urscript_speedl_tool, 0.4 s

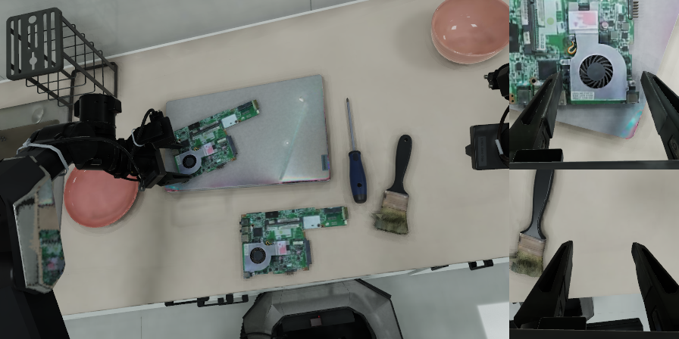R 244 562 213, -1 93 37, 100 0 1, 44. L -273 663 267, 54 82 19, 34 -1 -94, 65. Camera 720, -17 93 34, 98 18 0

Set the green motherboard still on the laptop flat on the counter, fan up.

speedl(in_tool([0.000, 0.000, 0.000, 0.00, 0.00, 0.00]), a=5) # right
rq_move(149) # right
speedl(in_tool([-0.009, -0.003, 0.014, 0.00, 0.00, 0.00]), a=5) # left
rq_move(97) # left
